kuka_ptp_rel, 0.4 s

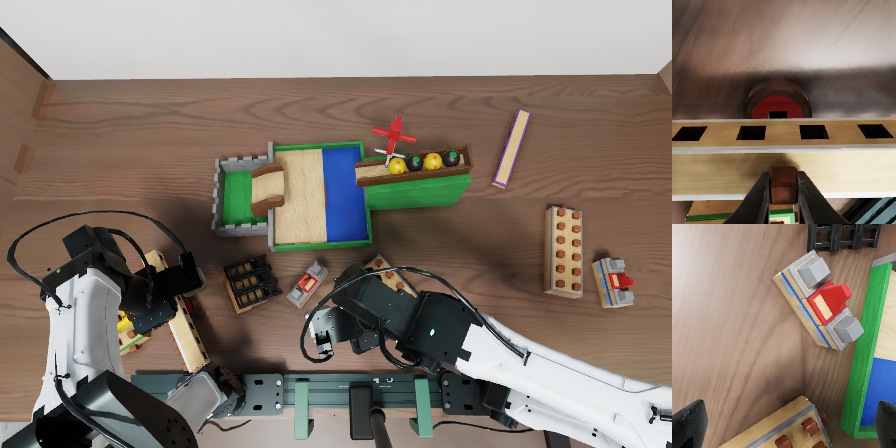R joints 63 74 50 -36 0 -48, 151 30 144, 24 43 -87, 90 24 37, 77. L joints 35 77 45 -59 -1 96, 158 369 91, -1 0 -100, -86 -51 1, 13. Camera 60 37 806, 34 2 -94, 0 -100 -2

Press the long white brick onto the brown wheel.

R: GRIP(77.5)
L: PTP_REL {A1 -0.21, A2 0.00, A3 -1.49, A4 2.16, A5 -0.09, A6 0.03}
L: GRIP(0.0)
